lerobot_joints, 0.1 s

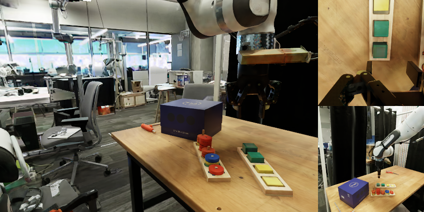R joints -10 17 2 -115 0 133 -50, 603 -79 127, 2 -1 -100, -67 74 -2, 53. Camera 73 -311 269, 63 75 -20, 76 -65 -3
{"j1.pos": -9.7, "j2.pos": 16.7, "j3.pos": 2.2, "j4.pos": -114.5, "j5.pos": -0.1, "j6.pos": 133.1, "j7.pos": -50.4, "grip.pos": 64}

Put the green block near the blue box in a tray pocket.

{"j1.pos": -9.9, "j2.pos": 16.2, "j3.pos": 2.3, "j4.pos": -114.7, "j5.pos": 0.4, "j6.pos": 131.2, "j7.pos": -50.8, "grip.pos": 65}
